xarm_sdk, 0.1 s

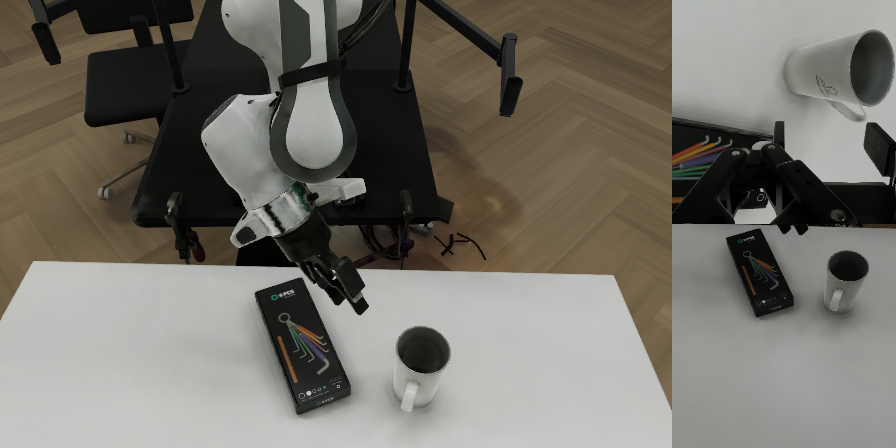R 463 87 170, 32 50 -81, 66 50 57, 62. Camera 913 56 827, -68 1 -73, 2 100 0
arm.set_servo_cartesian([463.2, 87.4, 170.1, 144.9, -9.9, 134.0])
arm.set_gripper_position(597)

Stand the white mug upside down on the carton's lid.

arm.set_servo_cartesian([466.6, 93.8, 153.2, 141.8, -19.0, 126.1])
arm.set_gripper_position(710)
